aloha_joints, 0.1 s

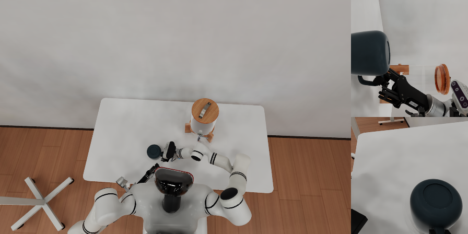R joints 39 105 -141 -87 52 41 -13, 294 66 76, 17 61 -78, 96 -28 -1, 15. L joints 31 -96 145 76 0 62 -95, 197 93 183, 74 -67 0, 0 0 100, 44. Camera -20 -36 1354, 41 2 -91, 0 -100 -2
[0.534, -1.671, 2.526, 1.319, -0.001, 1.074, -1.651, 0.74, 0.676, 1.836, -2.461, -1.522, 0.910, 0.717, -0.221, 0.25]

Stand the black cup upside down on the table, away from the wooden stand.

[0.534, -1.671, 2.526, 1.319, -0.001, 1.074, -1.651, 0.74, 0.673, 1.846, -2.479, -1.490, 0.923, 0.684, -0.260, 0.00]
